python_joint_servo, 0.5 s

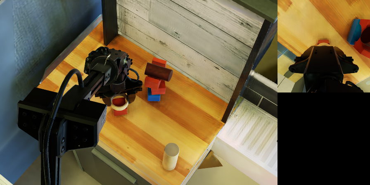R joints 24 29 12 2 46 -25, 322 145 52, 1 1 -100, 74 -67 0, 39. Camera 26 -154 895, 35 29 -89, 64 -77 0
arm.servo_j([0.424, 0.509, 0.205, 0.036, 0.811, -0.440])
arm.gripper.move(0.039)

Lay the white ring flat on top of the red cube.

arm.servo_j([0.423, 0.530, 0.198, 0.040, 0.803, -0.442])
arm.gripper.move(0.033)
